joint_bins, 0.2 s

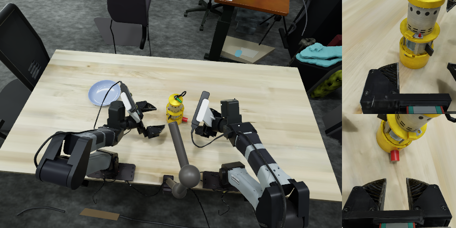R joints 14 53 29 -28 -24 -60, 235 -110 99, 45 53 -72, 89 -25 38, 37. L joints -9 66 8 29 47 22, 245 71 91, 48 -81 -34, -86 -51 0, 92. Camera -170 -8 846, 50 3 -87, 9 -100 2

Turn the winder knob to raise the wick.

128 128 128 128 128 128 104 126 127 128 127 125 127 255
